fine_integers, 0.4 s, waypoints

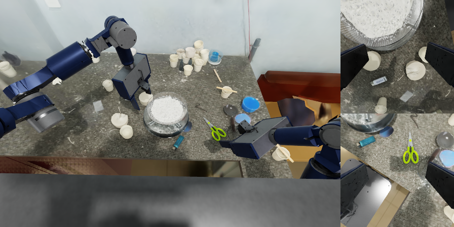R 371 -229 176, 39 26 -88, 57 -83 0, 86. L 545 117 164, -6 -13 -99, -91 42 0, 86. Base. Head 0 57. Camera 120 2 713, 54 -1 -84, 1 -100 2
37096,-22936,17591,-27879,-8640,-6954,8600,54491,11711,16380,16204,-25450,1236,8600,0,0,0,2,9999

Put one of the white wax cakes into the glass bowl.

37103,-22950,17585,-27867,-8644,-6976,8600,54514,11722,16398,16212,-25448,1239,8600,1968,-1,0,2,9981
